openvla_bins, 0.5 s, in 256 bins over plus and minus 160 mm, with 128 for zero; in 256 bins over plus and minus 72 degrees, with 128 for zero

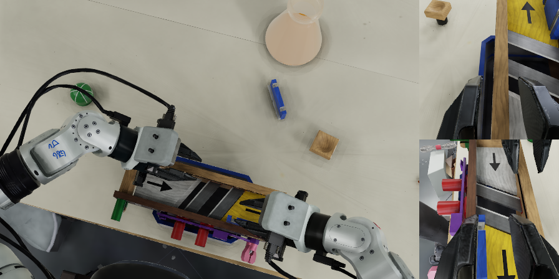R 50 106 765, -83 -15 54, 31 -92 23, 22. L -27 43 812, 83 35 44, -26 93 -25, 25. Camera 918, 0 -25 -97

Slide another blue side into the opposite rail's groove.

161 50 165 134 133 175 67 127 128 128 129 128 129 80
